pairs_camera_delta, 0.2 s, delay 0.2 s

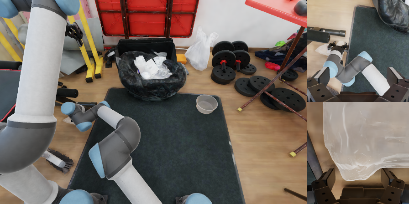R -486 84 1147, 2 17 99, -100 -6 3, 68. L -365 -248 657, 2 50 87, 100 -6 1, 85. Camera 953, 1 -64 -77

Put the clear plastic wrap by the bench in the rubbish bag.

R: position x=-1 y=-1 z=-5 rotation rx=-0.1 ry=+0.4 rz=+0.4 grip=-40 | L: position x=+0 y=+0 z=+0 rotation rx=+0.0 ry=+0.0 rz=-0.1 grip=+1
